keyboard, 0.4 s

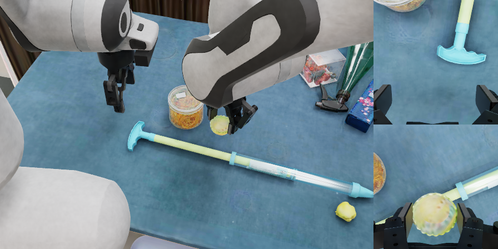R 74 606 512, -1 100 2, 72 2 -69, 44. L -141 617 597, 2 100 -2, -15 -1 -99, 85. Camera 722, 0 77 64, 100 0 0

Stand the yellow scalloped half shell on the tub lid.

R> a34 r5 w47 e11 x40 L> a38 f1 s16
